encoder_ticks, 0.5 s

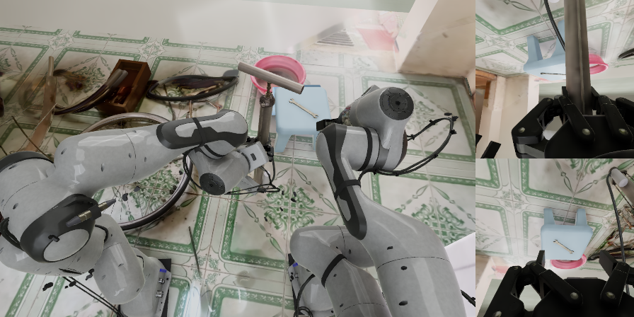R joints -2 -63 -8 -161 -2 127 -9, 352 -358 392, 49 2 -87, -2 100 1, 89. L joints -56 -12 7 -142 116 164 -125, 374 -136 301, 72 -46 -52, 54 84 0, 38. Camera -192 -46 1131, 52 0 -86, -4 -100 -2
2020,1335,1959,221,2021,3492,1943,89,1413,1909,2132,438,3365,3912,624,38

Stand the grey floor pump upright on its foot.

2020,1335,1959,221,2021,3492,1943,89,1420,1899,2131,435,3404,3910,590,0
